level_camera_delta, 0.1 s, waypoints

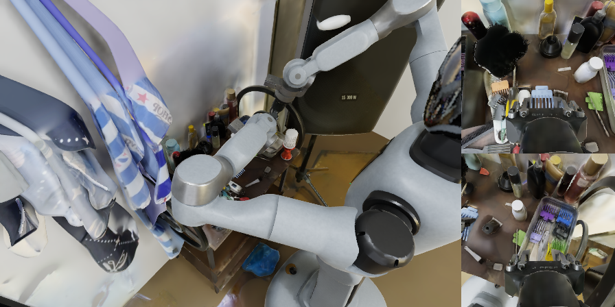R 150 783 811, -25 96 13, 33 -5 94, 46. L -8 839 649, -32 91 27, 64 0 77, 48. Camera 917, 0 77 64, 100 0 0

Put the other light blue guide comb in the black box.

R500500500500500500499 L499497501500501500485
